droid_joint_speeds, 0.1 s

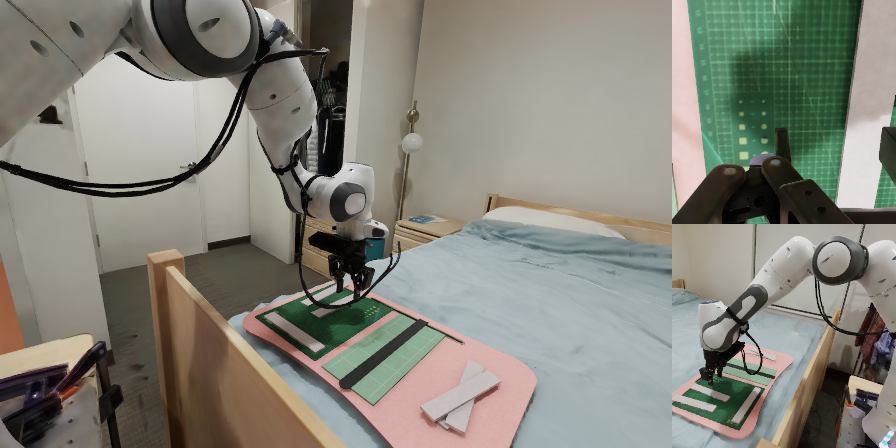R joints 3 43 6 -98 -5 141 5, 671 92 75, 2 1 -100, -13 99 1, 55. Camera 156 -421 458, 64 72 -26, 76 -65 7

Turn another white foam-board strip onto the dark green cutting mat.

[0.10, 0.19, -0.03, 0.10, -0.02, 0.12, 0.11, 0.36]
